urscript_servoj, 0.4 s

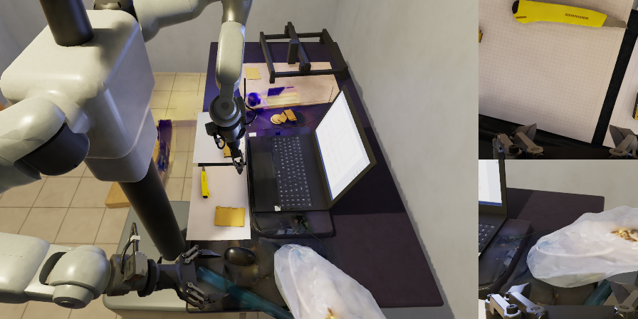R joints 44 -62 -106 138 41 -19 -17, 301 -331 202, 80 22 -56, 27 -96 1, 89. L joints 146 62 -76 -118 12 21 54, 316 110 63, 9 4 -100, -31 95 2, 86. Camera 345 -538 901, -2 62 -78, 100 3 0
servoj([0.7607, -1.0788, -1.8470, 2.4164, 0.7192, -0.3312, -0.3024]) # right
rq_move(0) # right
servoj([2.5502, 1.0779, -1.3350, -2.0567, 0.2026, 0.3686, 0.9424]) # left
rq_move(10) # left

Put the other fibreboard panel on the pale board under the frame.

servoj([2.6161, 1.2418, -1.4114, -1.9794, 0.2144, 0.3313, 0.9798]) # left
rq_move(7) # left
